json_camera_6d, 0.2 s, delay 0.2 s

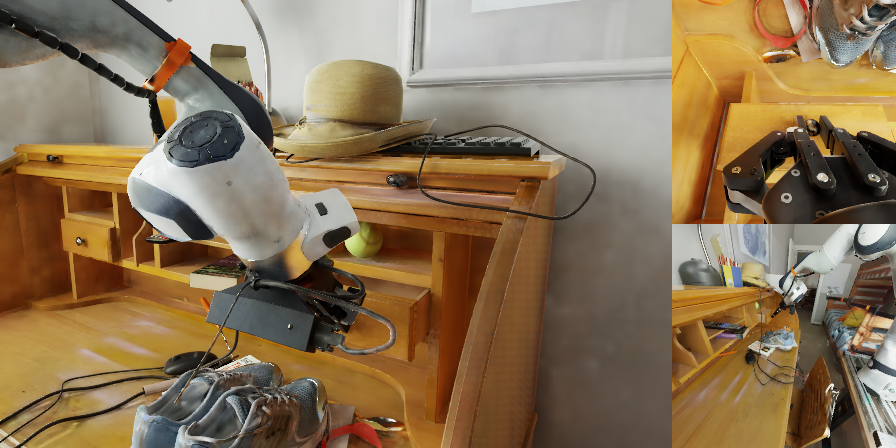R 1 134 631, 34 61 71, -86 -12 50, 23. Camera 452, 1 -98 -20
{"arm": {"position": [0.001, 0.134, 0.631], "rotation": [-0.392, 0.780, -0.487, -0.857, -0.116, 0.503], "gripper": 0.023}}

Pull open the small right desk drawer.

{"arm": {"position": [-0.017, 0.139, 0.605], "rotation": [-0.396, 0.772, -0.497, -0.854, -0.110, 0.509], "gripper": 0.000}}
